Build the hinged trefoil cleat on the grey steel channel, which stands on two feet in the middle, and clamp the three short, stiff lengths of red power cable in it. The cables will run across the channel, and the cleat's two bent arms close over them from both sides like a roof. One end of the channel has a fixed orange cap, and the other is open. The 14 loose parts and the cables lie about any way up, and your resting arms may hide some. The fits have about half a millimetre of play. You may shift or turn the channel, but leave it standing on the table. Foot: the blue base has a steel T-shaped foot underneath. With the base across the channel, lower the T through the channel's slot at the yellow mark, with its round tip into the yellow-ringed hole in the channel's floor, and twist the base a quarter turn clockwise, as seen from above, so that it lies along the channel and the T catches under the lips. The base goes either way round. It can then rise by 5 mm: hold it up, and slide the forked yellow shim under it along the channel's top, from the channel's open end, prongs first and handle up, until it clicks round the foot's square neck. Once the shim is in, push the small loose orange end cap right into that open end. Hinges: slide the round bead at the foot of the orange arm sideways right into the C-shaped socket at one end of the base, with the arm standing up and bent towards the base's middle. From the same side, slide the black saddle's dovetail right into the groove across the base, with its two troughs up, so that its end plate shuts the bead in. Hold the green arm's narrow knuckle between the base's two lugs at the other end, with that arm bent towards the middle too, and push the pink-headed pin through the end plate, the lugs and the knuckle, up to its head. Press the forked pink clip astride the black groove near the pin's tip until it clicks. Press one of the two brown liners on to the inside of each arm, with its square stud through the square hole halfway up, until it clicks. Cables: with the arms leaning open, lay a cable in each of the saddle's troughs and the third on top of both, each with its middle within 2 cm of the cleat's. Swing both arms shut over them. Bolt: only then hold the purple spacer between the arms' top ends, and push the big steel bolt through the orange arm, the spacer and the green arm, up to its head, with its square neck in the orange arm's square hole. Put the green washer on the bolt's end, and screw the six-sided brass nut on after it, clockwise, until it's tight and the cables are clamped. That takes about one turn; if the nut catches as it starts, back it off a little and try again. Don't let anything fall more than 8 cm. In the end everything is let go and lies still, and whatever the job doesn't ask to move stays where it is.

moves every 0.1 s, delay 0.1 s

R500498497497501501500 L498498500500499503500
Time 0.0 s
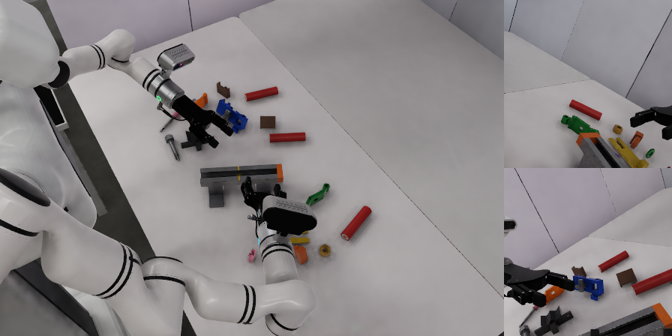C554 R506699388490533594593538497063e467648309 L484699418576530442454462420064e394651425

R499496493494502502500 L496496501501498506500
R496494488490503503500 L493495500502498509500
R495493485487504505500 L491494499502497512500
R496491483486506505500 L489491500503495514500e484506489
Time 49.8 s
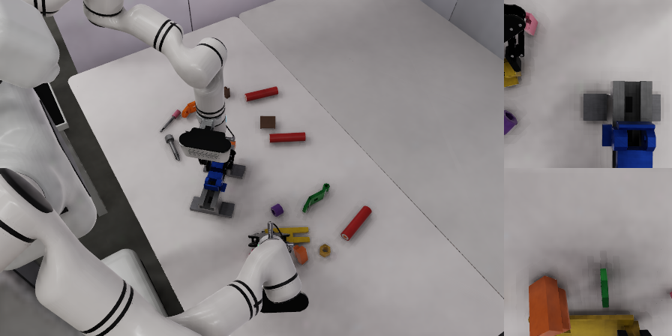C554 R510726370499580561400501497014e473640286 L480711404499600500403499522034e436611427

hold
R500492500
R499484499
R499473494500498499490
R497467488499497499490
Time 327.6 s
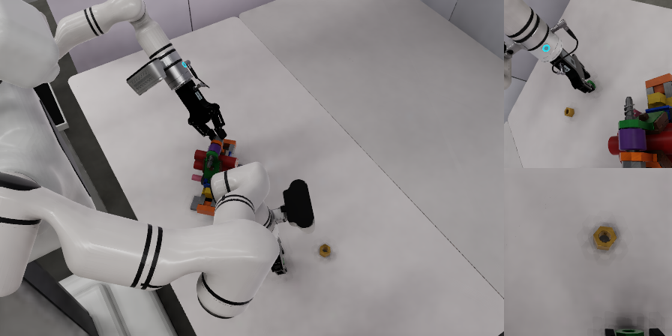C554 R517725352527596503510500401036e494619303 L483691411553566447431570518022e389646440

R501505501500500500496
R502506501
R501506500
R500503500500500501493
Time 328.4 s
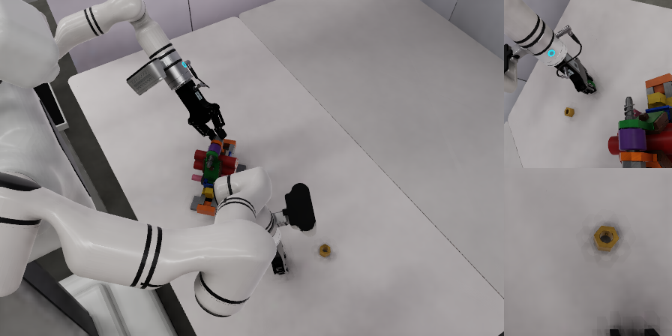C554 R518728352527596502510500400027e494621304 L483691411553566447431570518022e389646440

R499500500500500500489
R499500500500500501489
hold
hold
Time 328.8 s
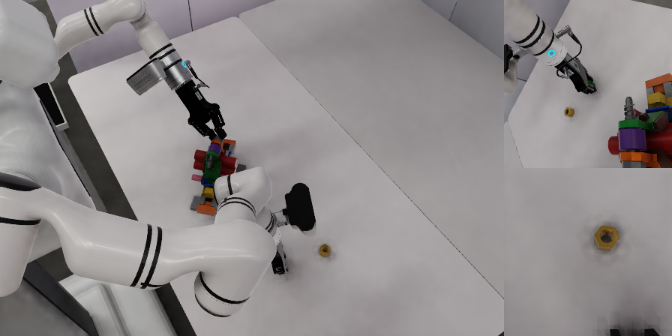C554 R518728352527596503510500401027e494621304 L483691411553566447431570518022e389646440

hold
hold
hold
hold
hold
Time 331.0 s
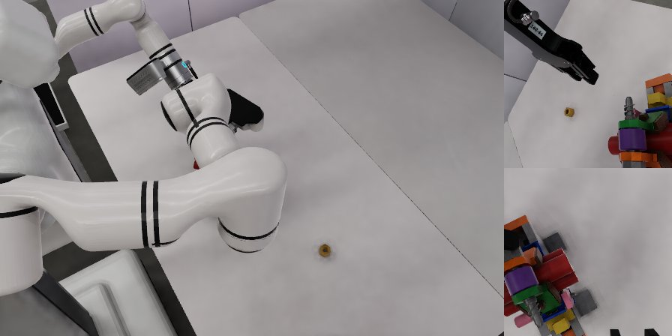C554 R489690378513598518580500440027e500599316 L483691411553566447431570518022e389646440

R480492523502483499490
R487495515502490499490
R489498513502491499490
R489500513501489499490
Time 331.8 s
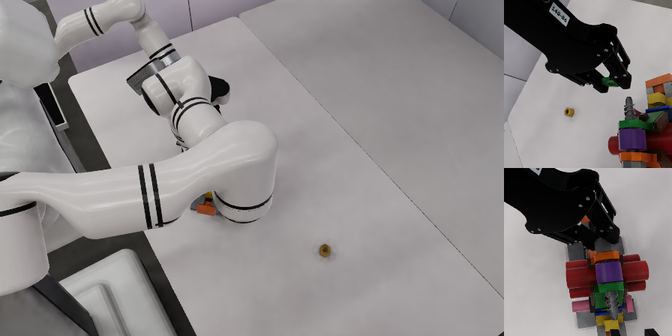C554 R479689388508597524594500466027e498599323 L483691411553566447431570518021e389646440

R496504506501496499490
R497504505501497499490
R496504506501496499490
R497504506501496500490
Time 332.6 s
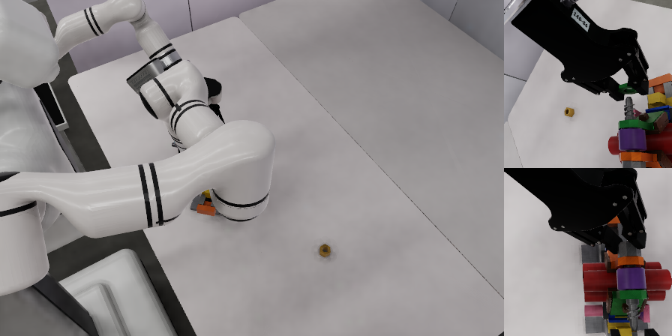C554 R476692390507597525596500473027e497601325 L483691411553566447431570518021e389646440

R502500501
R502500501
R501500501
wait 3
R501499502501499499490
R502499504502498499490
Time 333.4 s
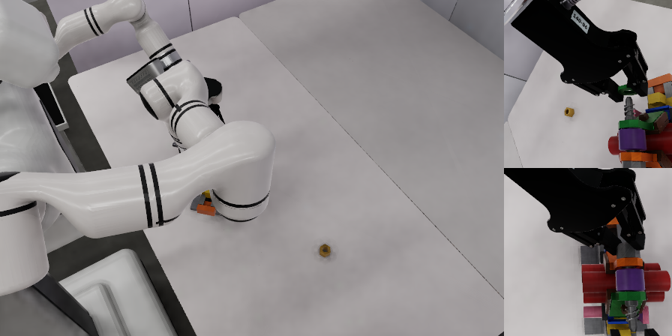C554 R477692391507596526596500474027e497601325 L483691411553566447431570518021e389646440

R501500505
R502500504
R502500505
R500499506
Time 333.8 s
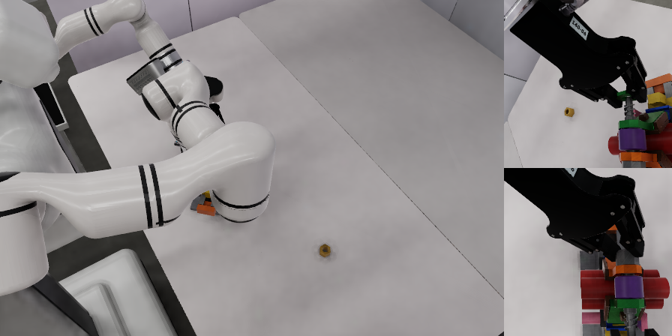C554 R478692393507596527597500474027e497601325 L483691411553566447431570518021e389646440

R499499504
R499499502
R500499502
R500499502
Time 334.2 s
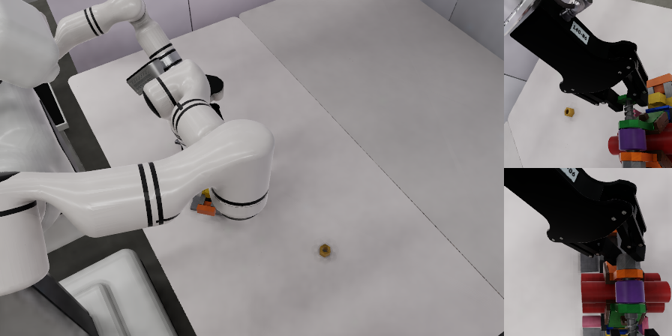C554 R478692393507596527597500475027e497601326 L483691411553566447431570518021e389646440

R499499501
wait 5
R501499503
R501499505
R501500503
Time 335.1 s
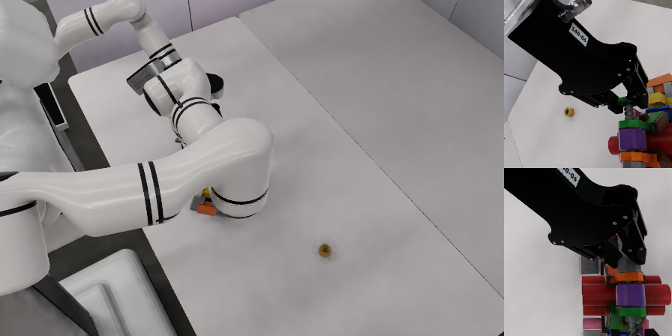C554 R478692394507596527597500475027e497601326 L483691411553566447431570518021e389646440

hold
hold
hold
R501500503
R502500505
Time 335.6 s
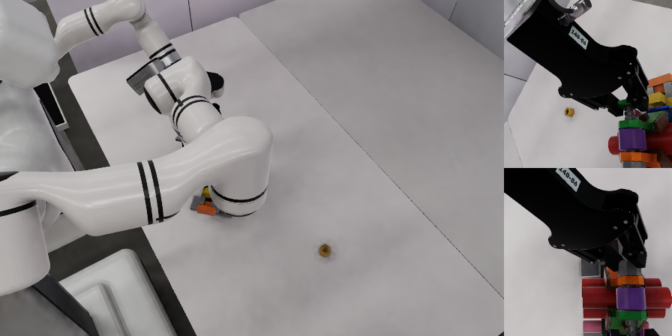C554 R478692395507596527597500475027e497601327 L483691411553566447431570518021e389646440

R501500504
hold
hold
hold
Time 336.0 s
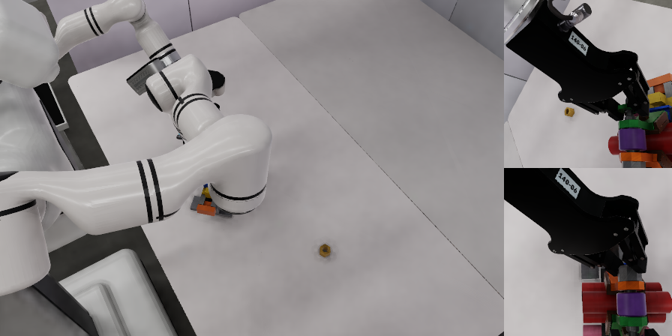C554 R478692396507596527597500475027e496601327 L483691411553566447431570518021e389646440

R501500501
R501500503
R501500504
R501500504
R501499503
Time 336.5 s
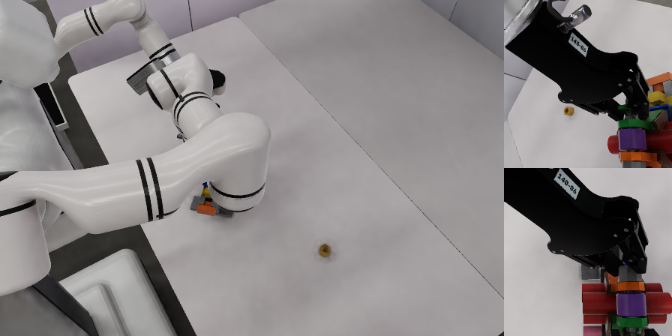C554 R478692396507596526597500475027e496601328 L483691412554566448431570518021e389646440

R501499503
R501499503
R501499503
R501499503
R501499503
R501499503
R501499503
R501499503
R501499503
R501499503
R501499503
R501499503
R501499503503499504490
R500499503504499509490
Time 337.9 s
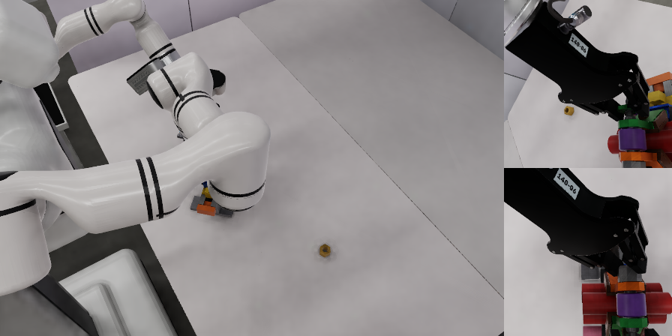C554 R478692398505596528597502477027e496601328 L482691411553566447431570518021e389646440

R502500500501502503490
R502501499498502493490 L501501502
R501500500497499488490
R501500501497499488490
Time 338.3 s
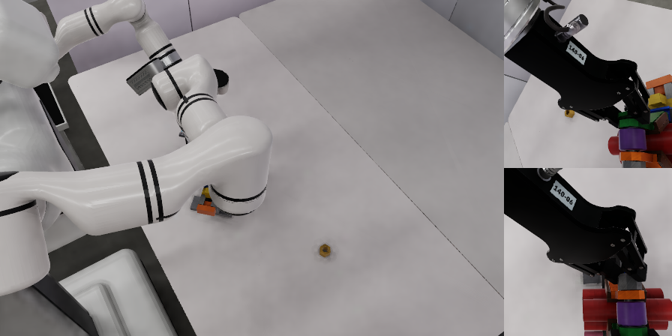C554 R479692398509596527597498474026e496601328 L483691411553566447431570518021e389646440

R500500501499499498490
R499500501502498507490
R501500500502501507490
R501500499501502503490
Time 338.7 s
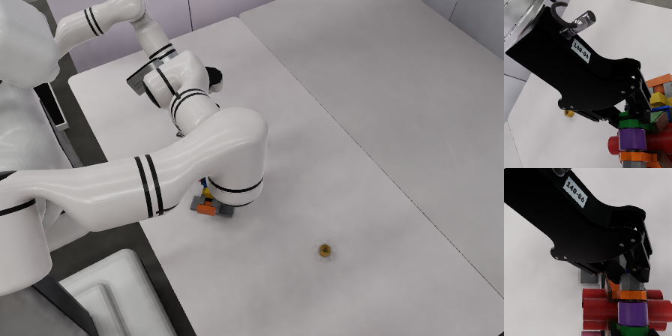C554 R479692398507596528597500476026e496601329 L483691411553566447431570518021e389646440

hold
hold
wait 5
R501500502
R501500504
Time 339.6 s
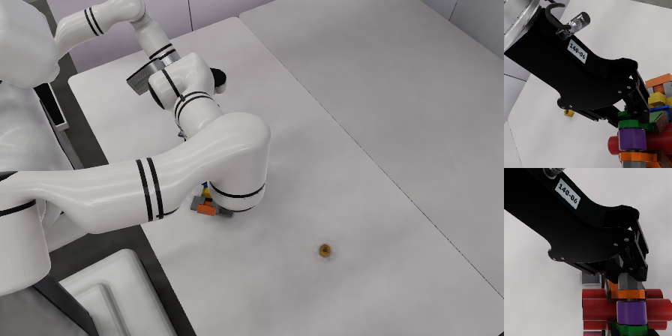C554 R479692398507596528597501475026e496601328 L483691411553566447431570518021e389646440

R501500503
hold
hold
hold
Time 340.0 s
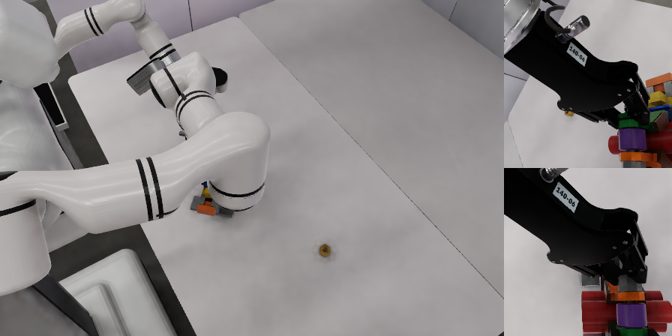C554 R479692398507596528597501475026e496601328 L483691411554566447431570518021e389646440

R500500502500499499514
R500500502500500499507
hold
hold
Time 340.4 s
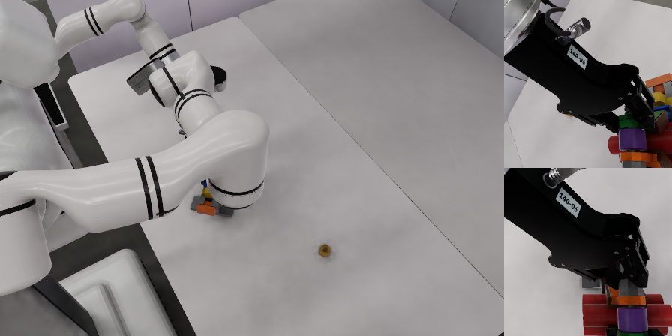C554 R479691399507596528597500475033e496601329 L483691411553566447431570518021e389646440

R500499499
R500498499
R499491497
R499484496
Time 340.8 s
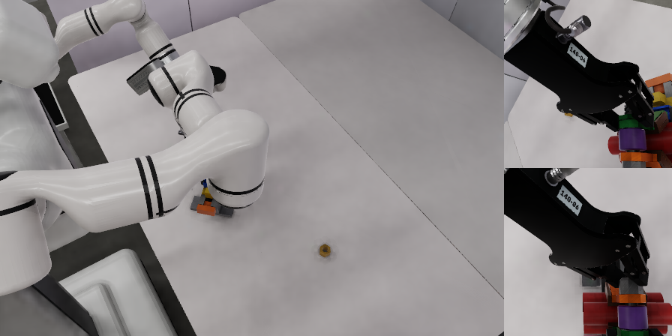C554 R478690398507596528597500475033e496600328 L483691411553566447431570518021e389646440

R504478493500501500500
R507476489500503500500
R519487484500508499500
R528498480500511498500
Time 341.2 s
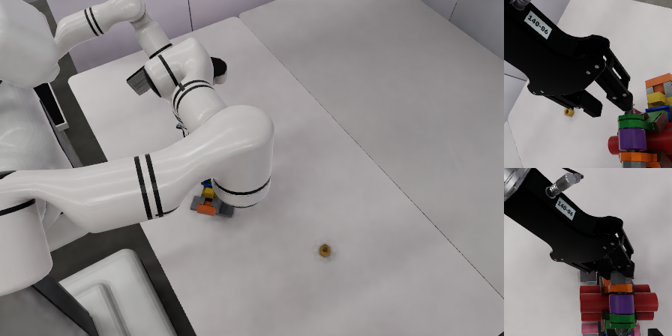C554 R480683395508596528596501472033e498596325 L483691411553566447431570518021e389646440

R526502481500510499500
R525506481500510499500
R527510480500512499500
R529512478500513499500
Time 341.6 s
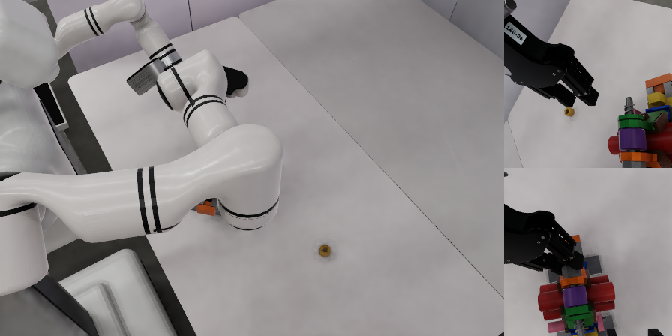C554 R492685386514596526590498456033e500596317 L483691411553566447431570518021e389646440

R519507486500508500500
R518509486500508500500
R523512484501511499500
R529515478501512499500
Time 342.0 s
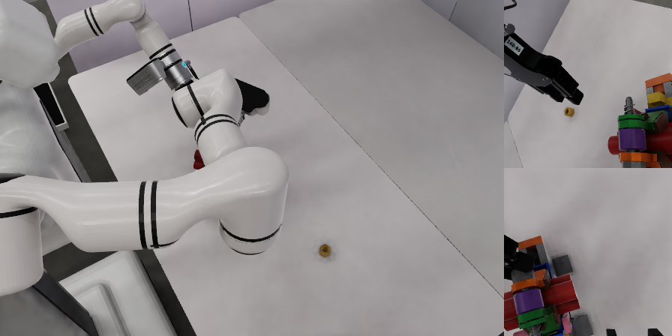C554 R499688381518595524584498446033e500598312 L483691411553566447431570518021e389646440

R519509486501508500500e499509485
R519511485500508500500
R522514483501510499500
R526517478501512499500
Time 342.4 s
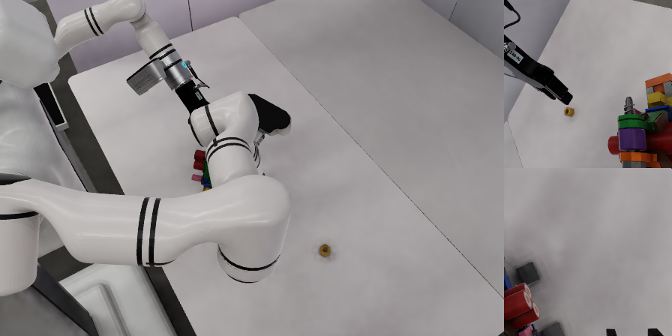C554 R509693375522595523577498436033e500601305 L483691411553566447431570518021e389646440

R517511486501508499500
R517512486501508499500
R521516484501509499500
R525520478501511499500
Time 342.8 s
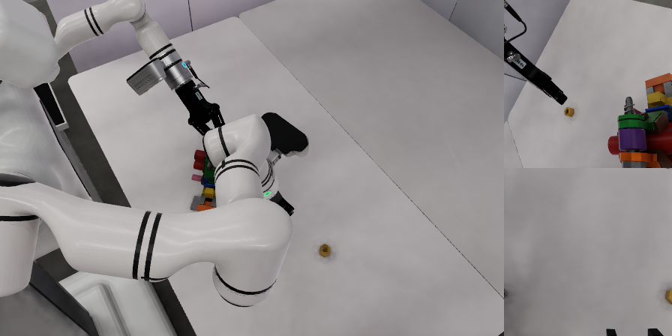C554 R519699367527594521566497425033e499604300 L483691411553566447431570518021e389646440

R515513487501507500500
R514514487501507500500
R517516488502508500500
R518517484501508500500
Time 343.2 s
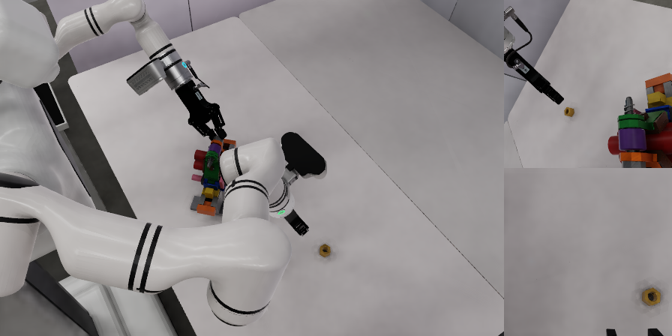C554 R525704363530593520559498419033e498607297 L483691411553566447431570518021e389646440

R513514488501507499500
R506508494501504499500
R503508496501502500500
R506509496501503500500
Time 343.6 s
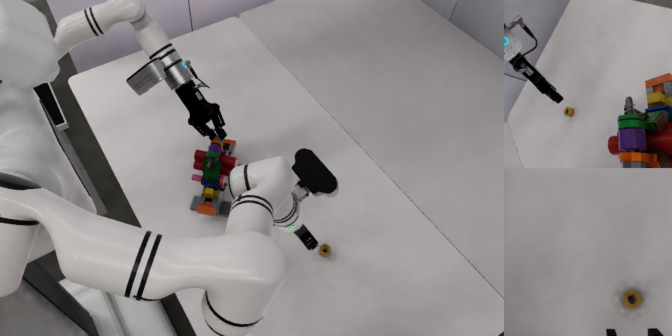C554 R531708359533593519552499414033e497610295 L483691411553566447431570518021e389646440

R506509494500503500500
R504508496500502500500
R503507497501502500500
R503506497
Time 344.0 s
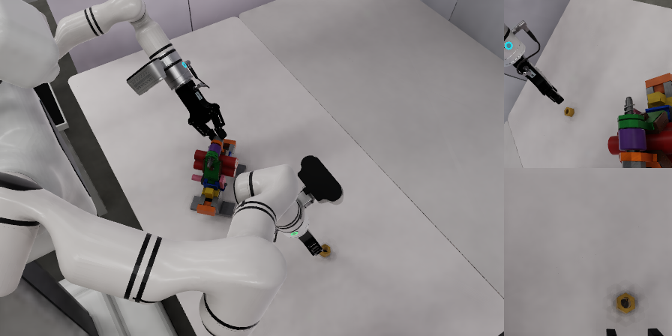C554 R533711357534592518549499413033e496612294 L483691411553566447431570518021e389646440

R503506496500502500500
R503506496500503500500
R501505498
R500503499
